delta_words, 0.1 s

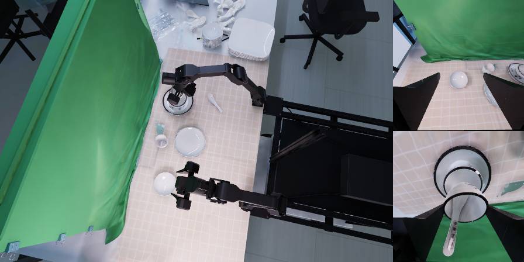R -113 1187 594, -28 95 12, -38 0 -93, 72. L -86 1007 80, -76 63 18, 23 0 97, 86. Camera 1322, 0 96 29, 100 0 0

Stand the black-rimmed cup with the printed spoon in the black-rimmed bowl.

R down 11 near 1 tipaway 1 close 40 L right 0 open 1
